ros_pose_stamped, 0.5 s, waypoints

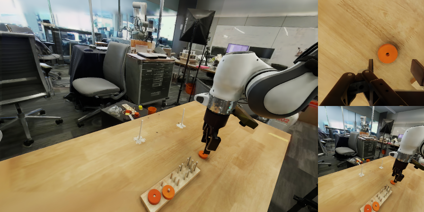R 542 143 54, -1 -2 -100, -68 74 -1, 61. Camera 380 560 399, 67 -60 -45, -61 -78 12
pose: {position: {x: 0.5421, y: 0.1431, z: 0.0536}, orientation: {x: 0.362, y: -0.932, z: 0.007, w: 0.007}}
gripper: {position: 0.0608}

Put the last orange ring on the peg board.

pose: {position: {x: 0.5396, y: 0.1370, z: 0.0147}, orientation: {x: 0.370, y: -0.929, z: 0.003, w: 0.000}}
gripper: {position: 0.0601}
